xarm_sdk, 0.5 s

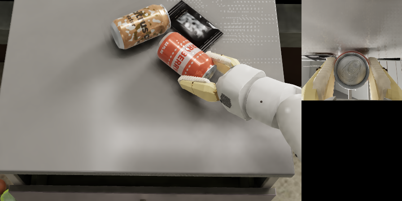R 642 -139 22, 60 62 -50, -72 69 0, 64. Camera 163 -42 913, 42 0 -91, 0 -100 0
arm.set_servo_cartesian([642.3, -139.5, 22.5, 179.5, 59.8, -134.5])
arm.set_gripper_position(328)

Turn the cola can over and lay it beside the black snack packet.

arm.set_servo_cartesian([622.1, -160.5, 51.5, 179.3, 58.1, -134.7])
arm.set_gripper_position(543)
